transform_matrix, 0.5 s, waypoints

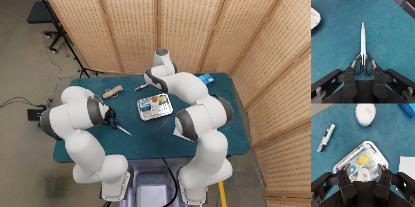R 581 -28 206, 0 0 -100, -35 -94 0, 60. L 350 312 48, -26 -43 -87, -86 51 0, 32. Camera -87 -29 1203, 46 3 -88, 4 -100 -1
right matrix: 0.938 -0.347 -0.002 0.581 -0.347 -0.938 0.002 -0.028 -0.002 -0.001 -1.000 0.206; gripper: 0.060
left matrix: -0.441 -0.860 -0.256 0.350 -0.745 0.510 -0.430 0.312 0.500 0.001 -0.866 0.048; gripper: 0.032

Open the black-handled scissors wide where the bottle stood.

right matrix: 0.938 -0.347 -0.002 0.581 -0.347 -0.938 0.002 -0.028 -0.003 -0.001 -1.000 0.206
left matrix: -0.441 -0.860 -0.257 0.349 -0.745 0.511 -0.429 0.309 0.500 0.002 -0.866 0.025; gripper: 0.027
